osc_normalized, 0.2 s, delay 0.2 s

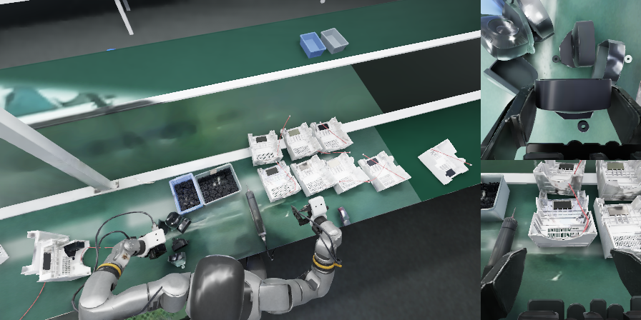R 299 -266 173, 71 34 -61, 40 -92 -4, 82. L 123 267 93, 19 -37 -91, -87 -50 2, 58. Camera 67 -24 1031, 42 1 -91, 7 -100 2

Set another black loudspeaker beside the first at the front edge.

[0.000, 0.000, 0.000, 0.000, 0.000, 0.000, -1.00, -0.036, 0.014, 0.003, 0.023, 0.013, 0.219, 0.56]
